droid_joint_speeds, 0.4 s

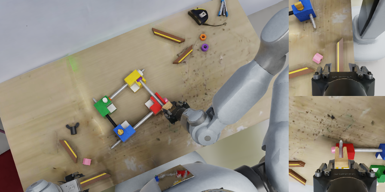R joints 14 54 -115 129 -76 -22 -62, 298 -129 105, 49 14 -86, -29 96 -1, 36. L joints -46 -9 146 -124 -17 21 20, 164 280 73, -1 -26 -97, -100 5 0, 49. Camera 145 41 1239, 20 -9 -98, -42 -91 0

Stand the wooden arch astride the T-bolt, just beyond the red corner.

[-0.11, -0.04, 0.06, -0.08, -0.07, 0.04, 0.01, 1.00, 0.00, 0.00, 0.00, 0.00, 0.00, 0.00, 0.00, 0.51]
